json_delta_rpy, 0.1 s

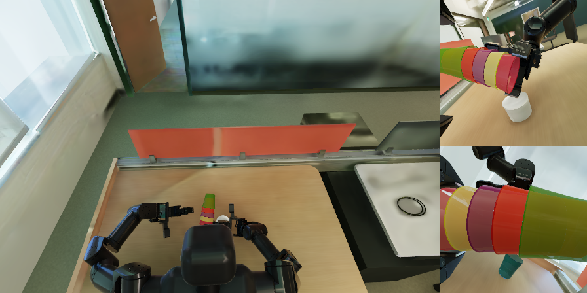R 367 39 170, 8 100 3, 52 -2 -86, 76. L 430 101 228, 17 -92 -34, 31 38 -87, 107. Camera -94 -27 1415, 64 -3 -77, -4 -100 1

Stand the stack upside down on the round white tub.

{"right": {"position": {"x": 2.1, "y": -4.2, "z": -2.6}, "rotation": {"roll": -1.4, "pitch": -1.9, "yaw": -1.5}, "grip": 0.59}, "left": {"position": {"x": -6.9, "y": 13.0, "z": -3.6}}}
